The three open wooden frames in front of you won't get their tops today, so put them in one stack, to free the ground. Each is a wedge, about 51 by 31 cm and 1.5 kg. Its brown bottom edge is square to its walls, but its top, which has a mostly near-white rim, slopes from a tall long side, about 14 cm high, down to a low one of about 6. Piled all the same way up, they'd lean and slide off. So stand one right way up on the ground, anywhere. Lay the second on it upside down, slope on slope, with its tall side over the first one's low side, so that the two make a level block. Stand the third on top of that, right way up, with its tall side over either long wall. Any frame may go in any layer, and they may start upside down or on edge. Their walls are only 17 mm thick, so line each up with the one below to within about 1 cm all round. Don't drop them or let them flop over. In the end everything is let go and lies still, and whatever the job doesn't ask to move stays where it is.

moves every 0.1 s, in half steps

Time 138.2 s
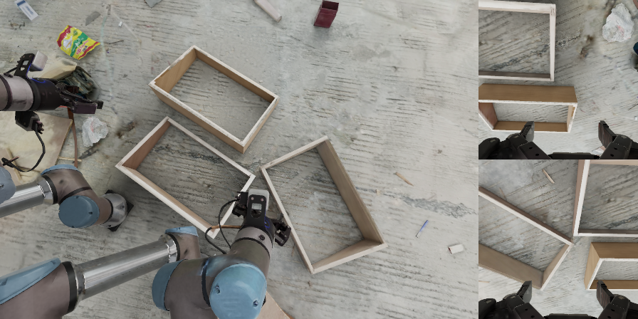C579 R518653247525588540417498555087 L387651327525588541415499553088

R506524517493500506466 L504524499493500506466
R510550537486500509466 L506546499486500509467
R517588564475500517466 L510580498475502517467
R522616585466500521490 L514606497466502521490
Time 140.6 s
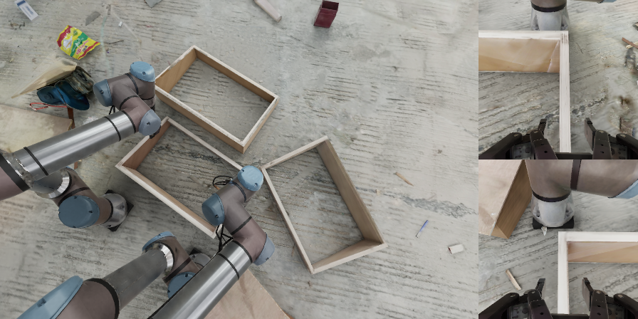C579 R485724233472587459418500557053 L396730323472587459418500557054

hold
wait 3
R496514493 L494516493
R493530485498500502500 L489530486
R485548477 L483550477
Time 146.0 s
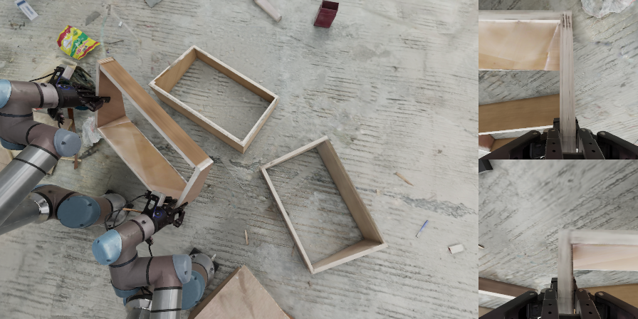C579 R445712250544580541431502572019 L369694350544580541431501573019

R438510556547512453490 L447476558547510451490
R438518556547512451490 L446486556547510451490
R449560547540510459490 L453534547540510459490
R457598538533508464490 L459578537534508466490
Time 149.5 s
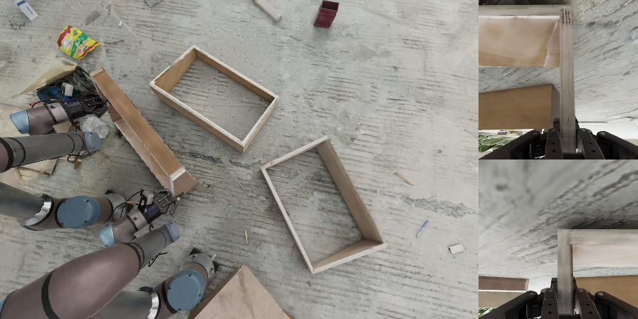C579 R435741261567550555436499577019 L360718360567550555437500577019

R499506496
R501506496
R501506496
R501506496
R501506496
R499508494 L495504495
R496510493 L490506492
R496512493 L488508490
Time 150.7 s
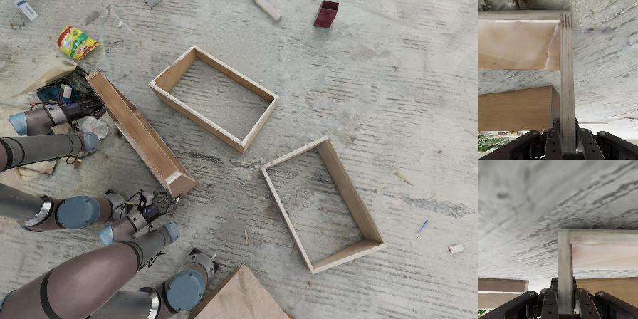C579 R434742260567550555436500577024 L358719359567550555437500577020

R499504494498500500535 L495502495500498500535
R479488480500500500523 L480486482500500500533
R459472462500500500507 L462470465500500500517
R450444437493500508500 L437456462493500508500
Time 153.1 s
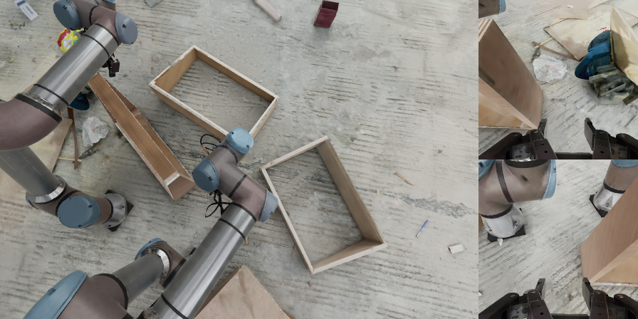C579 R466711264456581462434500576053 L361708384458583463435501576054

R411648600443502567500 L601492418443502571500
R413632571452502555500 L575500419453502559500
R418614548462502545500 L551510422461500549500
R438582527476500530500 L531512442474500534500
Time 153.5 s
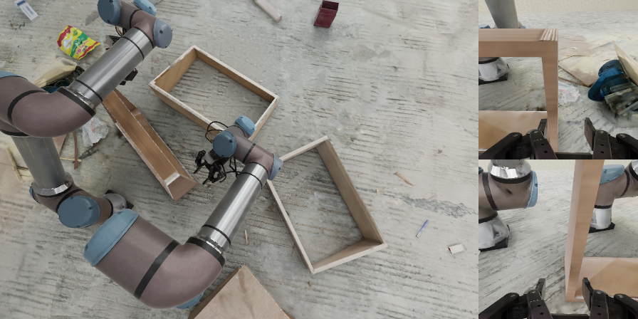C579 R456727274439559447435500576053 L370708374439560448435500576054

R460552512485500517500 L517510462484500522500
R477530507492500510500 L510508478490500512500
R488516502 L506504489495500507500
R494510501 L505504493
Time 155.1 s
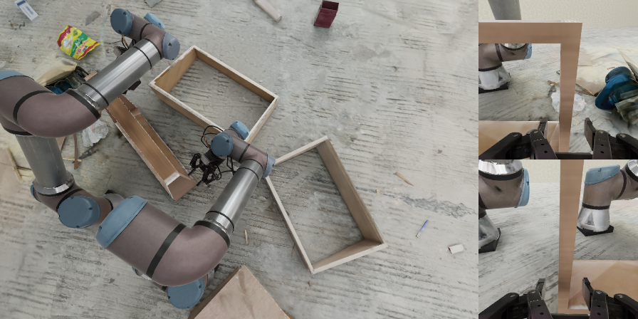C579 R448736272435553445435500576053 L368713367435552445436500577054

R439546451502500498492 L436548448502500498492
R446540456502500500482 L444542455502500498482
R453536461500500500482 L451536459500500500482
R468524474500500500482 L466524472500500500477
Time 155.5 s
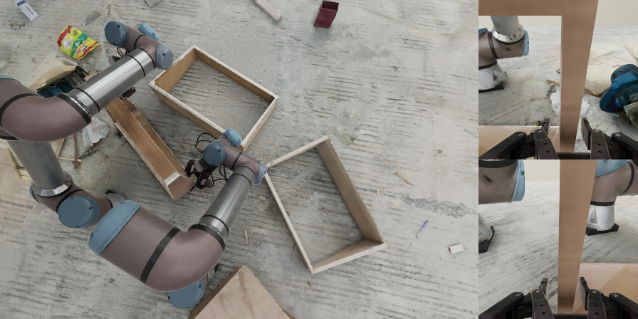C579 R441741266435553445436500576040 L361719361435553445436500577044

R480514484500500500482 L478514482500500500482
R490506492500500500486 L486504491500500500480
R495502497500500500486 L493500495500500500486
R500498500500500500488 L496496499500500500485
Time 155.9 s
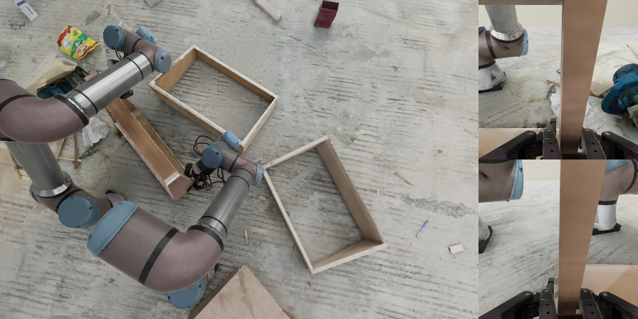C579 R440742265435553445436500576025 L360720360435553445436500577027

R502498502500500500489 L498496502500500500489
R503496504500500500477 L500494502500500500475
R505494505500500500478 L503494504500500500478
R505496503500500500481 L503494504500500500480
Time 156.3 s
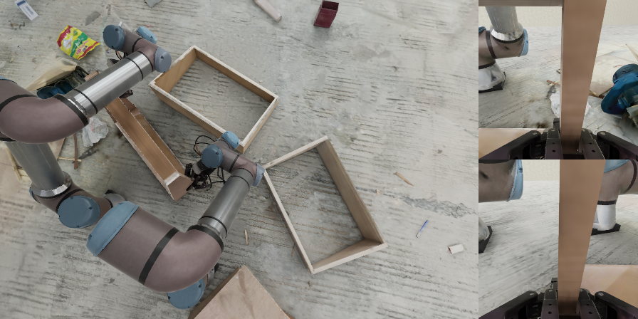C579 R440742265435553446436500577019 L360720360435553445436500577019

R505496503500500500481 L500496502500500500481
R502498502500500500481 L500498502500500500481
L500498500500500500481
hold
R502480500 L498480500
R502464500 L498464500
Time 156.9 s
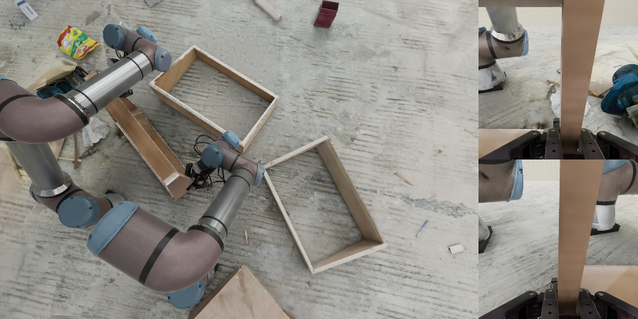C579 R440741265435553446436500577019 L360719360435553445436501577019

R502432500 L498432500
R502406500 L498404500
R502374502 L500372500
R502350502 L500346500
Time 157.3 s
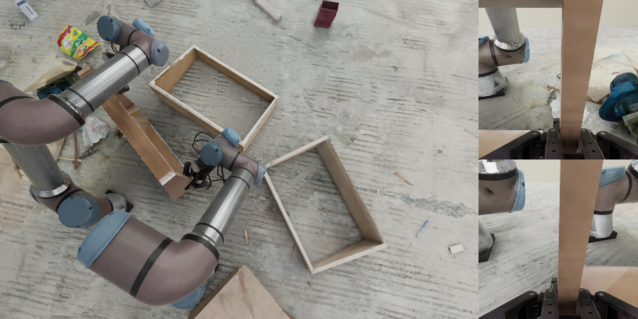C579 R440731265435553446436500577019 L360709360435553445436501577019

R520338518505498493490 L508336509507498492490
R538334533510496488490 L518332517512498487490
R565348558518494478490 L533350532518494480490
R588364580523494471490 L543368542523494473490
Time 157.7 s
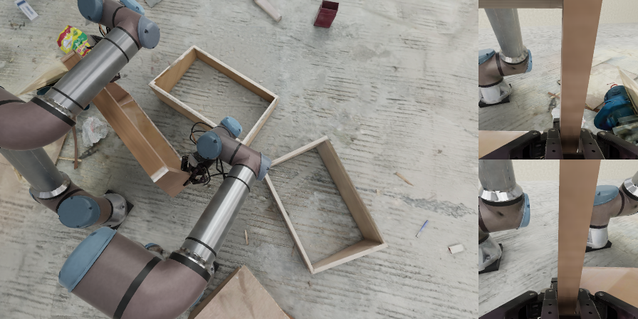C579 R444713269438558447435500576019 L362690363438557447435500576019

R606382596528492466490 L553388550528492468490
R617394608531492463490 L559402555531490463490
R624404615533490462490 L563414558535490462490
R627410621535490462490 L568424561537490460490
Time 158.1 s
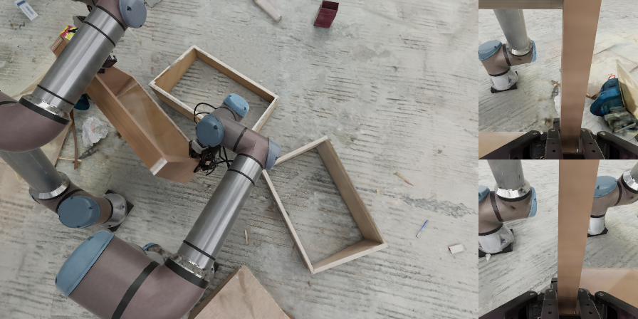C579 R458700282450572453432500573019 L369678369449572452432501574019

R630416624537490462490 L570432563538490459490
R632418626539490461490 L573436565538490459490
R633424630540490459490 L575444566538488459490
R634430631540490459490 L577452566540488459490
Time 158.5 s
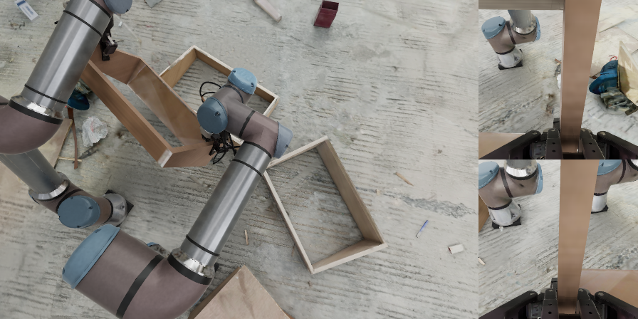C579 R474690296464586463429501570019 L378671377464586463429501571019

R636444635542490458490 L579468567542488458490
R639456638542488458490 L582484569544488458490
R640476642544488458490 L584506570544488458490
R640492644546488458490 L586526572546488458490
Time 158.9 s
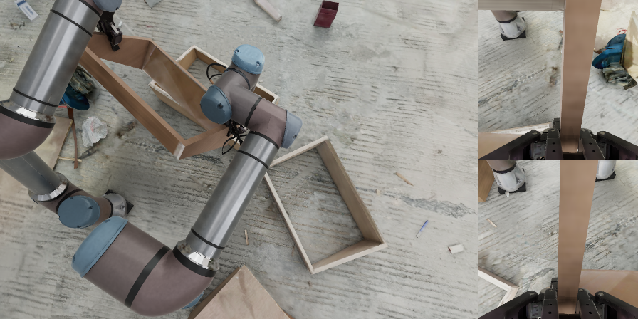C579 R490685313481596478426501567019 L388670385481596478426501567019

R640510644546488458490 L588548571546488458490
R640524642549488459490 L591564573546488458490
R638536643549488459490 L593578573548488457490
R638542641549488459490 L595586572549488459490
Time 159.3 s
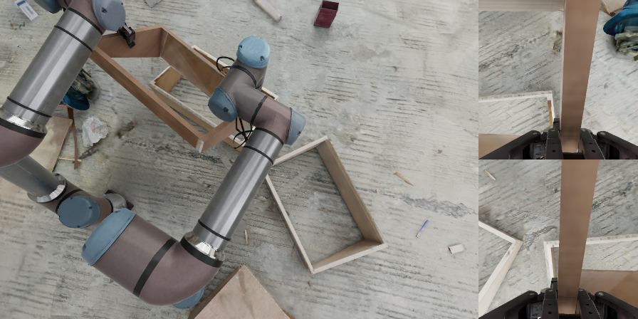C579 R507688330499600497423501563019 L399677394498600496423501564019

R635550639549488461490 L597592572549486459490
R635552639549486461490 L597596572551486461490
R633554636549486461490 L597600572549486461490
R628558633550486463490 L597602572550488463490
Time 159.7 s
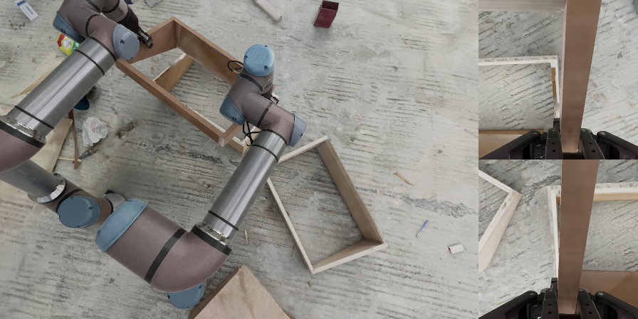C579 R523694347514597517419501559019 L410690403514598517420501559019

R609566612542490469490 L584604560542490469490
R591574591535492474490 L570606551537492474490
R563574565525494481490 L550598534525494481490
R542570542518496486490 L533586522518496486490
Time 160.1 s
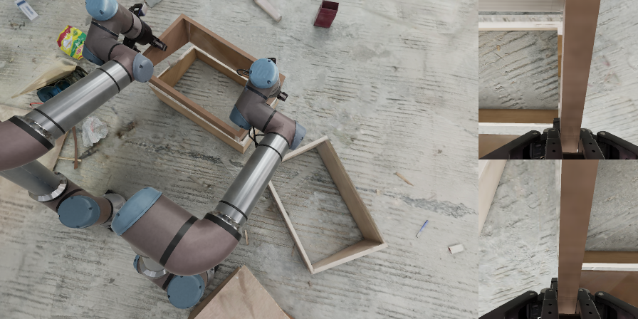C579 R535703358524591533417502556019 L419702410524591532418502557019

R524552526511498492490 L519560512511498492490
R513534514505498497490 L509538506505498495490
R508518507 L505520503
R503508504 L502510502
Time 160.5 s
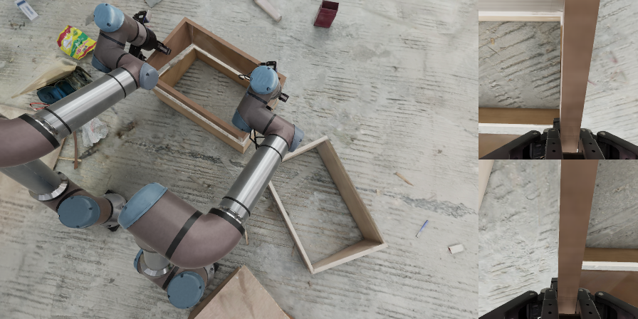C579 R537708360526590535417502556019 L421708411526590535417502556019

R502504502 L502504500
hold
hold
hold
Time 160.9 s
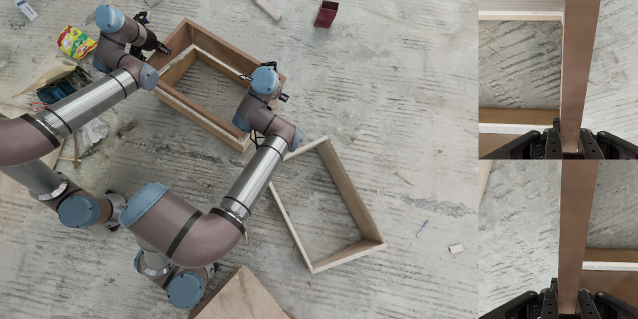C579 R537708361526590536417502555019 L421708411526590536417502556019

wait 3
R500504500502500498490 L500506500
R500512500 L500512500502500500490
R500518500 L500518500
R500522500504500497490 L500524500
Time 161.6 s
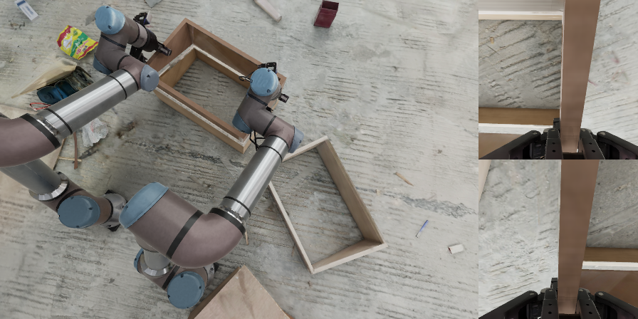C579 R537709361526589537417502555019 L421709411527589536417502556019

R500526500 L500528500504500499490
R500528500 L500530500
R500528500 L500532500
R500528502502500498490 L500532500504500499490
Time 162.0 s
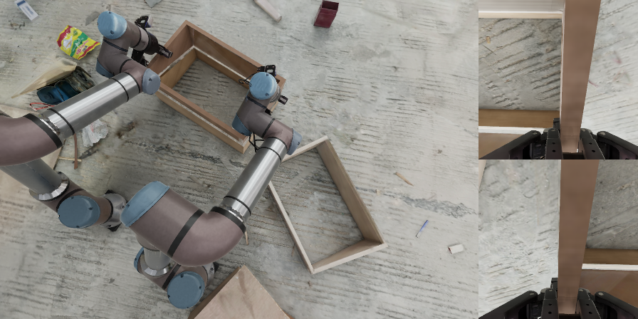C579 R537712361527589538417502555019 L421712411527589537417502556019

R500528502 L500532500
R500528502504500497490 L500532500
R500524500 L500530500
R500522500 L500526500
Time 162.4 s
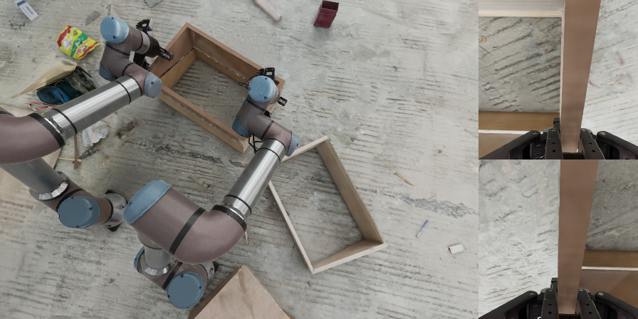C579 R537715361528588539417502555019 L421716411527588538417501556019

R500518500 L500522500
R500516500 L500518500
R500512500 L500514500
R500508500 L500510500
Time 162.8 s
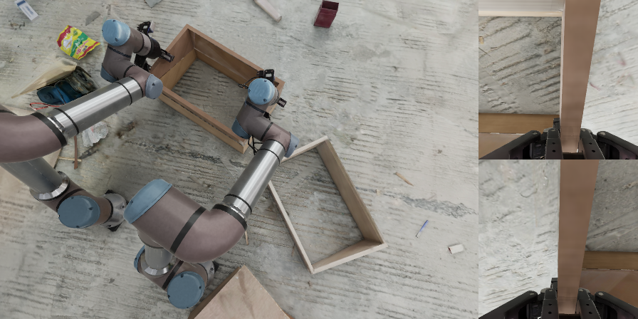C579 R537717361528588539417502555019 L421718411527588538417501556019

R500504500 L500506500
L500504500
hold
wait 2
R500500500500500500535 L500500500502500498535
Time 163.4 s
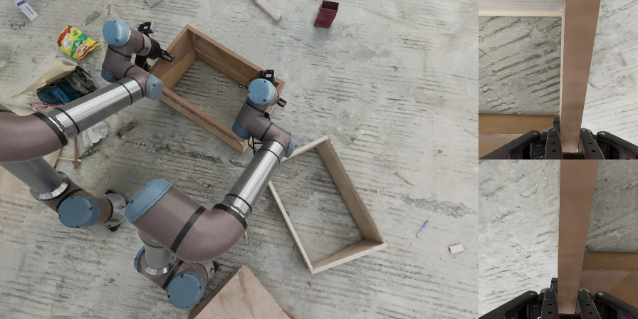C579 R537718361528588539417502555019 L421718411527588538417501556019

R500498500500500500535 L500500500502500498535
R500498498500500500535 L500500498502500498535
R500498498500500500535 L500498498500500500535
R491472486500500500523 L489472486500500500533
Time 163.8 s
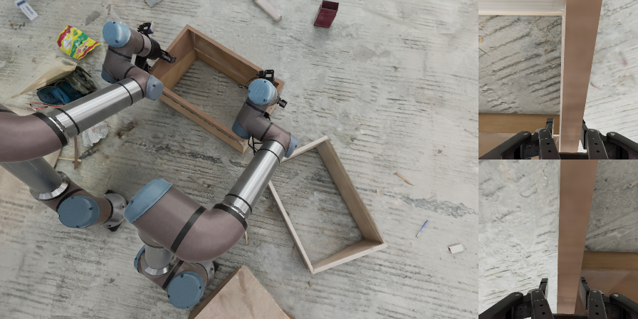C579 R537718361528588539417502555050 L421719411528588539417502556044

R483446475500500500507 L481444475500500500517
R475410448 L480402451
R472384426498502502500 L482370432498502500500
R505404389496506503500 L529378406498506502500
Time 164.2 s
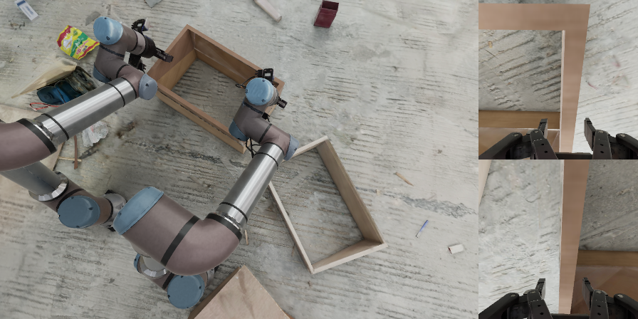C579 R535708356528588539417502556053 L419709406528588539417502556054

R538432357497512505500 L579392388497512505500
R569468332495516507500 L623418374495516507500
R591494320495518507500 L652436368495518507500
R604510313495518507500 L668450365495520507500
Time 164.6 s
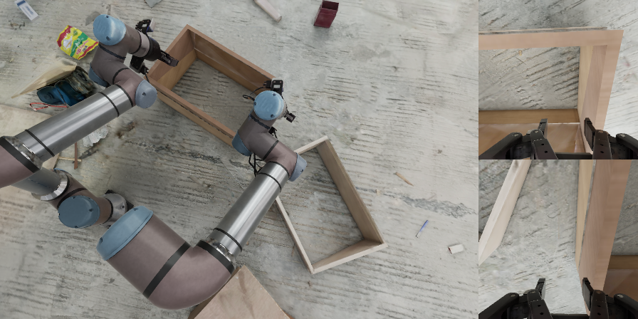C579 R542702337528589536420501560053 L432698392528589536420501561054

R609520310495520507500 L676456363495520507500
R613524309495520507500 L682466364495520507500
R613526309495520507500 L684474362495520507500
R615526308496520509500 L686482361495520507500
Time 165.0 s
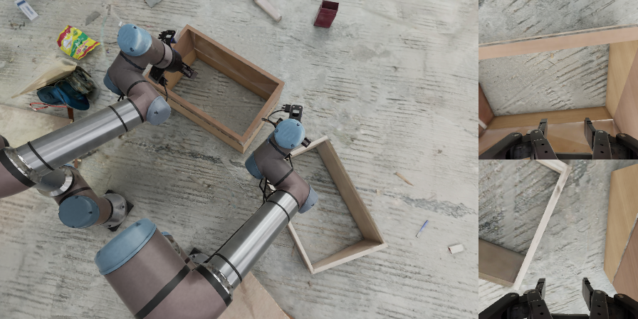C579 R556705314529590532426500567053 L453694376528591531426500567054

R615526308494520509500 L686488361495520507500
R615526306494520509500 L686492361495520507500
R615526306494520509500 L688498361493520508500
R613526307495520507500 L688500361493520508500
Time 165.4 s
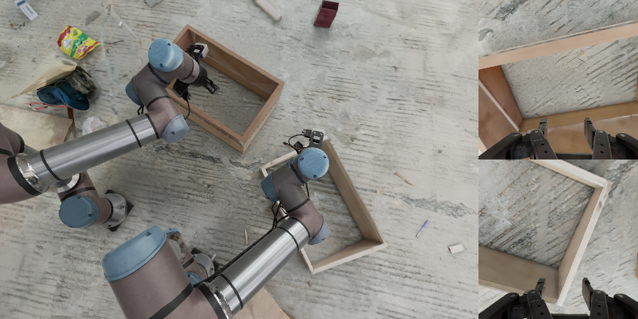C579 R570708291528592527431500573053 L475693360528592527432500573054

R613526307495520507500 L688500361495520507500
R613526309495520507500 L688500361495520507500
R615526308495520507500 L688500361495520507500
R615526308496520509500 L688504361495520507500
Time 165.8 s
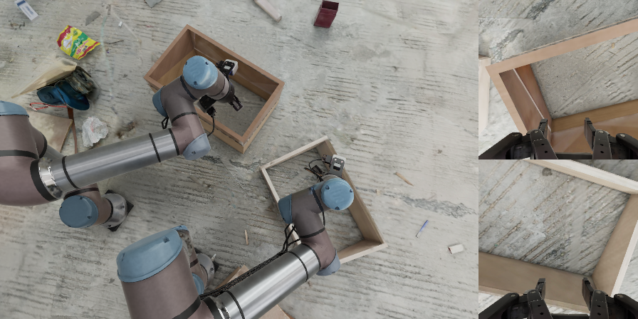C579 R584711268528593523438499578053 L498693343528593523438500579054

R615528308494520509500 L686506361495520507500
R615530308494520509500 L681534366495520507500
R617528308493520508500 L673560370496520509500
R617526308495520507500 L664590376494520509500
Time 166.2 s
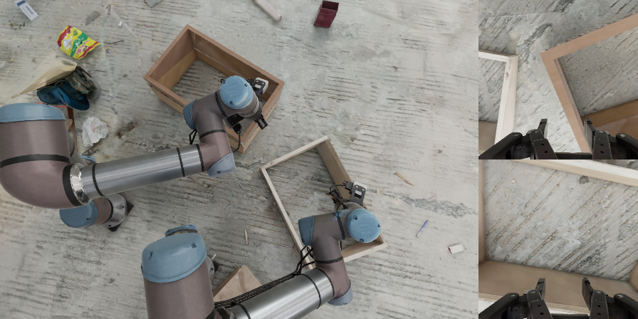C579 R598714245526595518445499583053 L520697327527595518445499583054

R617526308495520507500 L659612381494520509500
R617526308495520507500 L654626384493520508500
R617526308495520507500 L650636387495520507500
R613530317495518507500 L643636394495518507500
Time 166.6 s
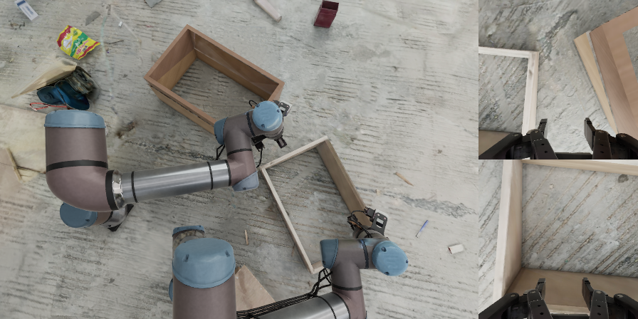C579 R612717223525596514452500588053 L538711314525596514452500588054

R608532324495518507500 L635634400495518507500
R593542356495514507500 L612624421497514505500
R578550386497512507500 L592614440497512505500
R554542425499508504500 L561582461498508502500
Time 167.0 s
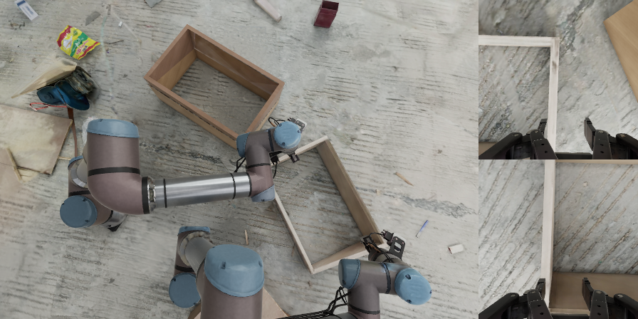C579 R624721204523597511457500590053 L552726304523597511457500590054

R533532454 L538554476
R517520476 L522530487
R510512490 L511516494
R505506495 L505508497
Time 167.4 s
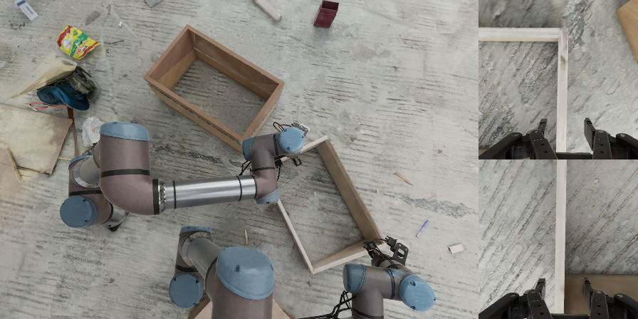C579 R627724200522597510459500591053 L556731302523597510459500591054

R504504499 L504504497
hold
hold
hold
